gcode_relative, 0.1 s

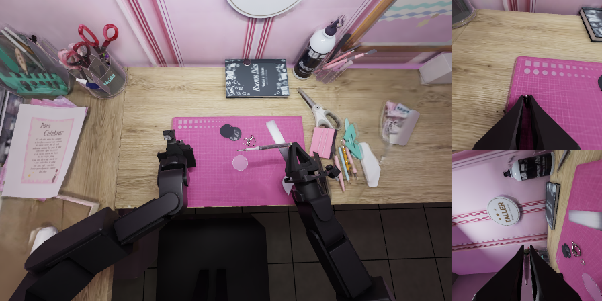R 470 -250 132, 97 23 2, -2 17 -99, 9. L 511 85 15, 74 8 -67, 11 -99 0, 11. Camera 368 -53 613, 19 -2 -98, -1 -100 2

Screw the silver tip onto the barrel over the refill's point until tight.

T1 G91 G1 X0.0 Y0.0 Z0.0 A0.0 B0.0 C0.0 S0.0
T2 G91 G1 X0.0 Y0.0 Z0.0 A0.0 B0.0 C0.0 S7.3
